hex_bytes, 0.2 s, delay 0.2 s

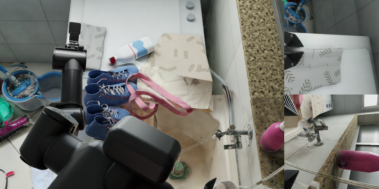R 291 1146 266, 42 28 86, 90 -3 -43, 103. L -305 1362 946, -11 74 66, 99 16 -2, 9. Camera 1446, 0 89 46, 100 0 0

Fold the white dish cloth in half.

80080080080080080000085990A79E85D80A8A9FFF
